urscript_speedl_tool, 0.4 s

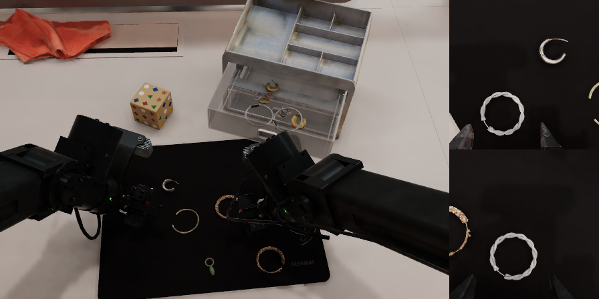R 75 675 344, -12 91 40, 96 0 29, 51. L -167 666 358, 15 91 39, 93 0 -37, 50. Camera 713, 0 83 56, 100 1 0

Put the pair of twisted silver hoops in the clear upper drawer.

speedl(in_tool([0.000, 0.000, 0.000, 0.00, 0.00, 0.00]), a=5) # right
rq_move(108) # right
speedl(in_tool([-0.016, -0.013, 0.007, 0.00, 0.00, 0.00]), a=5) # left
rq_move(110) # left
